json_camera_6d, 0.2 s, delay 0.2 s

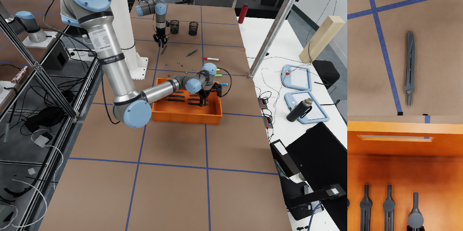R 188 -78 1209, -3 57 82, -5 82 -57, 13. L -106 -599 1521, -3 57 82, 94 29 -17, 30. Camera 1009, 3 -56 -83
{"right": {"position": [0.188, -0.078, 1.209], "rotation": [0.998, 0.058, -0.007, -0.052, 0.820, -0.570], "gripper": 0.013}, "left": {"position": [-0.106, -0.599, 1.521], "rotation": [0.336, -0.769, 0.544, 0.941, 0.294, -0.165], "gripper": 0.030}}

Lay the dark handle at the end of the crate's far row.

{"right": {"position": [0.191, -0.058, 1.238], "rotation": [0.998, 0.059, -0.008, -0.053, 0.820, -0.569], "gripper": 0.000}, "left": {"position": [-0.093, -0.611, 1.589], "rotation": [0.336, -0.770, 0.542, 0.941, 0.294, -0.164], "gripper": 0.030}}
